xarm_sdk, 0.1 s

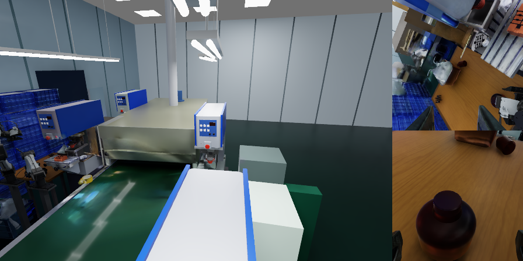R 353 283 64, 87 38 -31, 42 -90 9, 97. L 190 188 519, 86 -16 -48, -49 -48 -73, 37. Camera -1129 -1723 1119, 93 19 -31, 20 -98 0
right.set_servo_cartesian([353.2, 283.1, 64.2, 163.6, -71.3, 40.6])
right.set_gripper_position(844)
left.set_servo_cartesian([190.5, 188.3, 519.1, -123.4, -29.5, -82.5])
left.set_gripper_position(322)

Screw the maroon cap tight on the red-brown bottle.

right.set_servo_cartesian([359.8, 299.4, 103.7, 176.3, -79.0, 28.8])
right.set_gripper_position(850)
left.set_servo_cartesian([190.5, 188.6, 519.0, -123.5, -29.5, -82.4])
left.set_gripper_position(312)
